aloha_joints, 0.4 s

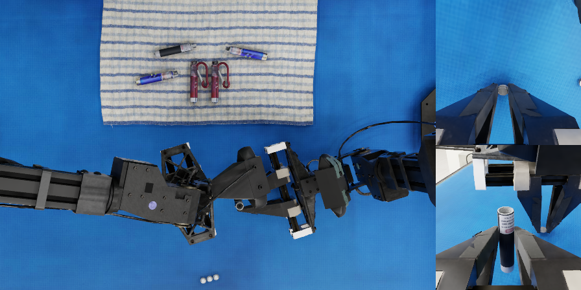R joints 17 32 56 1 -88 0, -118 -60 60, -28 96 -2, 96 28 0, 11. L joints -12 29 3 0 60 -28, -96 29 16, 1 2 -100, -96 -28 -2, 7. Camera -20 -14 860, 0 -1 -100, -2 -100 1
[-0.218, 0.502, 0.045, -0.002, 1.045, -0.493, 0.12, 0.297, 0.566, 0.983, 0.011, -1.530, 0.005, 0.19]

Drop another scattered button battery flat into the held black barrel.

[-0.220, 0.537, -0.352, -0.003, 1.398, -0.498, 0.06, 0.297, 0.566, 0.983, 0.011, -1.530, 0.005, 0.00]
